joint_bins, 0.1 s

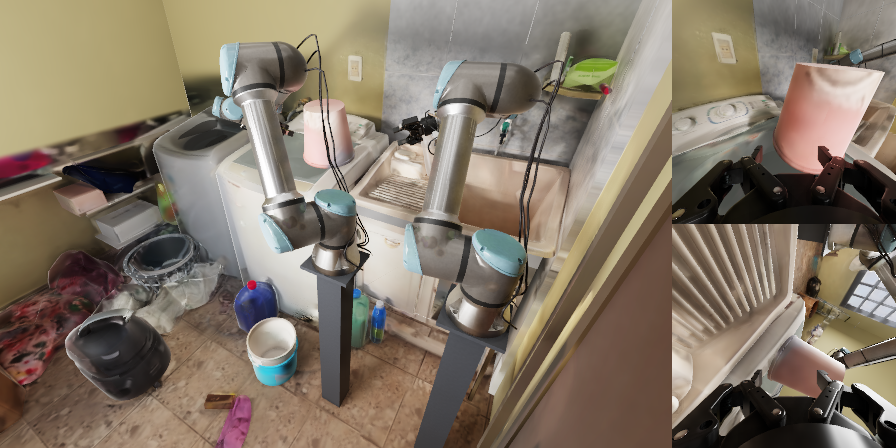R joints 100 -50 69 -77 -27 -69, 591 268 1001, -39 83 -39, -64 6 76, 88. L joints 148 -59 86 -102 -154 -73, 432 691 1004, 70 -58 -42, -64 -77 0, 87. Camera -656 -177 1442, 71 42 -56, 51 -86 0

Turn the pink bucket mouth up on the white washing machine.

134 131 125 122 131 110 255 128 128 128 128 128 128 254
